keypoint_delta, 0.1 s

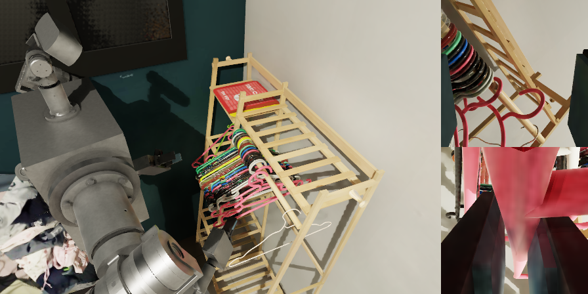R 43 844 538, 45 -19 87, -23 -97 -9, 8. L -170 695 720, 91 -42 3, -32 -74 -59, 41. Camera 955, 0 67 74, 100 0 0

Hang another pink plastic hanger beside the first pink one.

R508503507499493499502508500 L500500500499497497501503503
